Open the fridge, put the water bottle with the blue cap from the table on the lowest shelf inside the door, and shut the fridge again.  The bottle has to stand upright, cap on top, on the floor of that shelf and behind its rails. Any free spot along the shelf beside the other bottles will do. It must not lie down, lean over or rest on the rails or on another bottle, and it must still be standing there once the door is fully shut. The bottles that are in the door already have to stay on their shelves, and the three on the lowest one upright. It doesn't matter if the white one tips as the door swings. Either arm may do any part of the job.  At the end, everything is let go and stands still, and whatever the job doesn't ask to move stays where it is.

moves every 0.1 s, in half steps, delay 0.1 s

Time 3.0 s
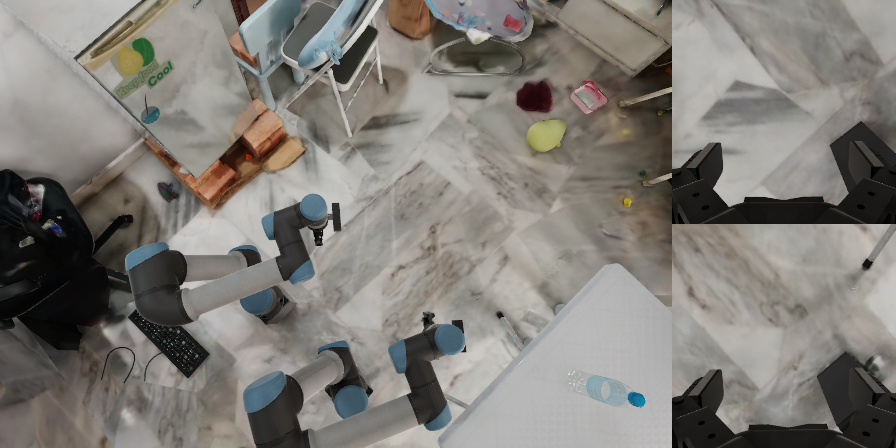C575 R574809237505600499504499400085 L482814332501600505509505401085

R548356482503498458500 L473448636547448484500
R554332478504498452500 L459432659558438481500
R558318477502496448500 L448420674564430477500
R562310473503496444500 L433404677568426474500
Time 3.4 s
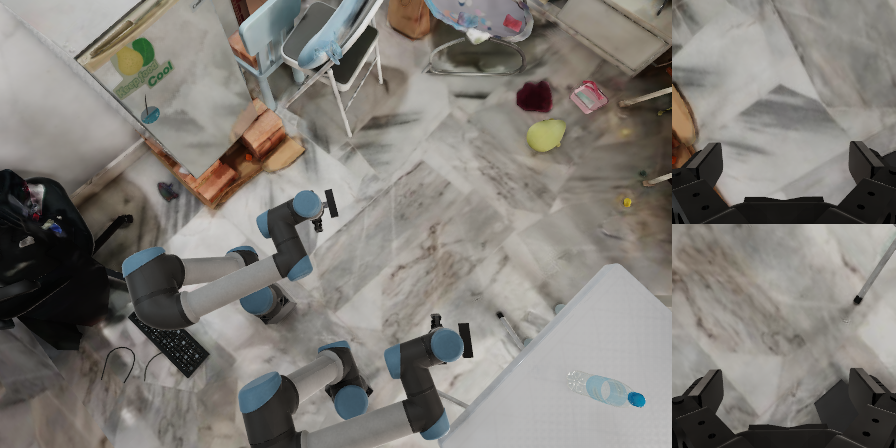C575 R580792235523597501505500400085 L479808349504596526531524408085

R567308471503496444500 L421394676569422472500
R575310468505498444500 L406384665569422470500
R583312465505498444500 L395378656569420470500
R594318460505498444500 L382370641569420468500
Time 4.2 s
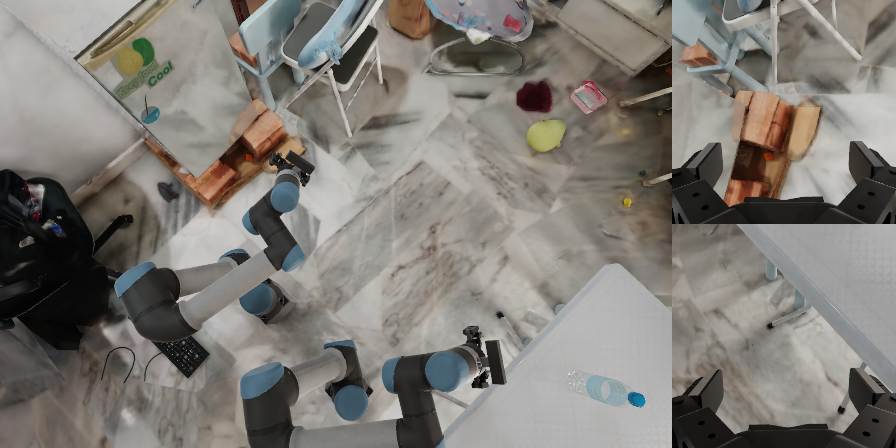C575 R601748226564577505508500400085 L455779385491566575584545470085

R644366434504500454500 L336358565569424464500
R652378430504500456500 L328358544569424464500
R659386427503500458500 L323360528569424464500
R661394425501500460500 L325366510569428464500
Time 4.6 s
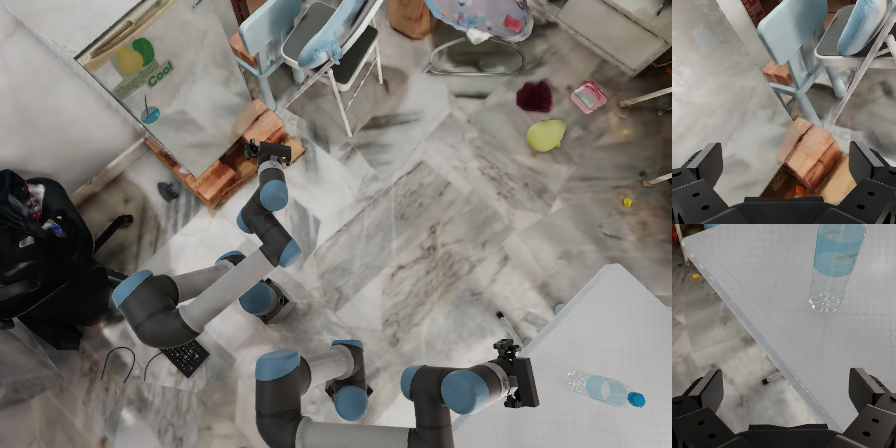C575 R621730218579561507508500400085 L433759394471543586594532516085

R661398423501500462500 L328372496567430465500
R648410430501500466500 L345388487561438469500
R636420435502500470500 L361402481554446472500
R609438449502500476500 L391424481542458479500
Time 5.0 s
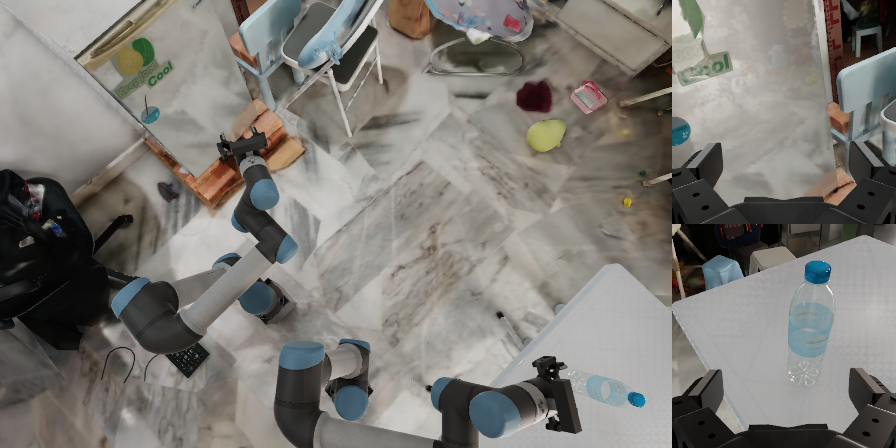C575 R637719210586550507508500400085 L416746393455527585589513543085

R586452459502500480500 L415442485531468485500
R556470473501500488500 L445464489521478490500
R536482483501500492500 L466480493513488493500
R519492490 L482490497506492497500
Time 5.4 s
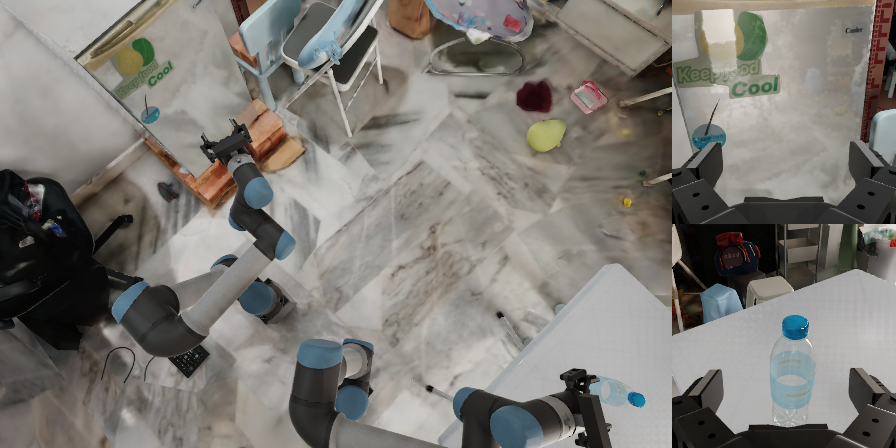C575 R646713206590543507508500400085 L406740392446520582583502555085

R511498493 L490496499
R506502497 L496498500
R504502496
R502502498
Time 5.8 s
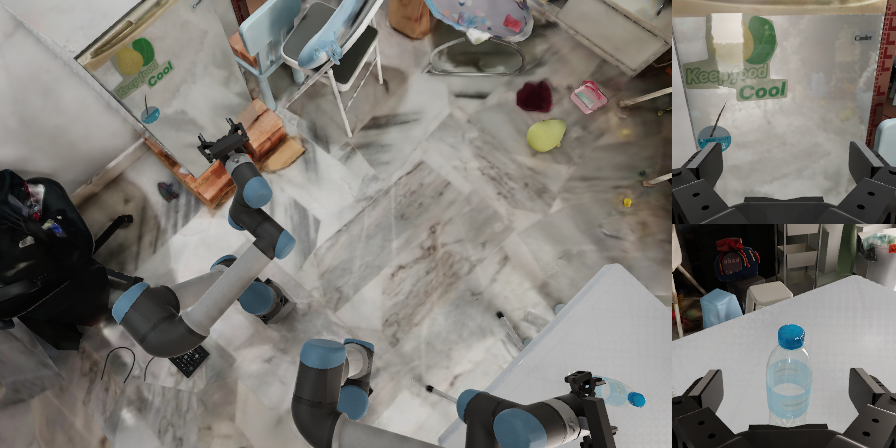C575 R648713205590542507508500400085 L405739391444519581582500557085

hold
hold
hold
hold
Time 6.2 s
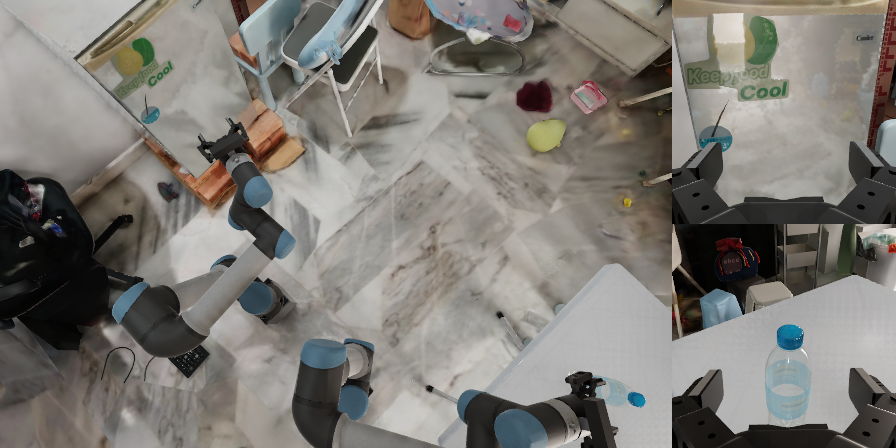C575 R648713205590542507508500400085 L405739391444519581582500557085

R514506499 L489508509498502498500
R528508498 L480518518496504496500
R556516499 L455536538491506487500
R578520498 L433554555485508483500
R586524501 L397566576486512477500
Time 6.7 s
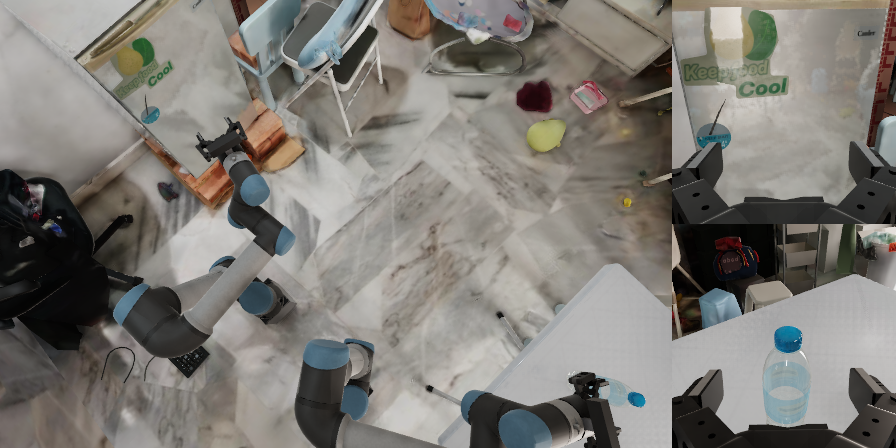C575 R652714205590542507508500400085 L402742394446523581583499556085

R588526503 L370574590486518475500
R586530505 L340566591492524477500
R582532507 L320554588500528480500
R574530508 L302536568509532489500
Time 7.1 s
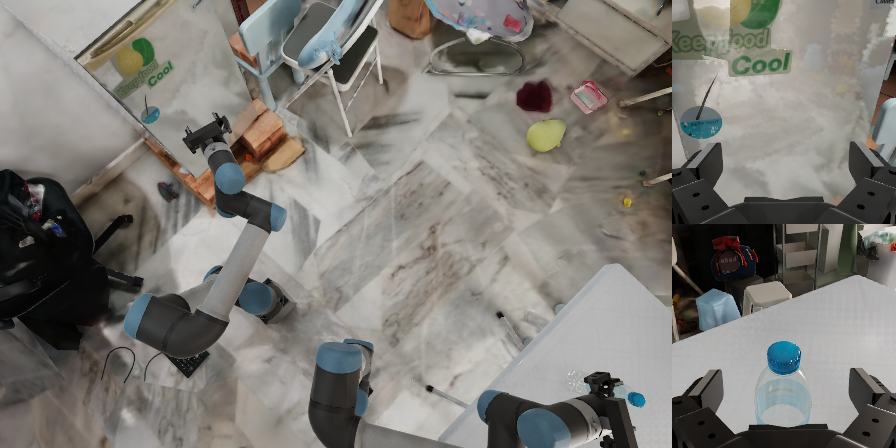C575 R664718205590543507508500400085 L383752406457534584587493548085

R565528509 L289520549516534497500
R548520508 L284506518521534508500
R530512506 L280496494525534516500
R516506505 L298490469526530522500
